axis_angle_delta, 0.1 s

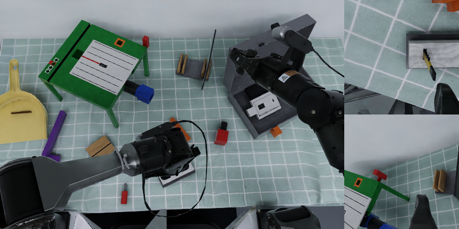R 350 -182 319, 77 38 -52, 3 -83 -55, 52. L 140 -19 117, 1 0 -100, 41 -91 1, 23. Camera 0 2 847, 37 -3 -93, -1 -100 3

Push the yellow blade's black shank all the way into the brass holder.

right position: 0.0 0.0 0.0; rotation: 0.38 -0.91 -0.17 0.1; gripper: 5.2
left position: -0.7 0.8 -0.5; rotation: 0.95 0.22 0.20 2.6; gripper: 2.2
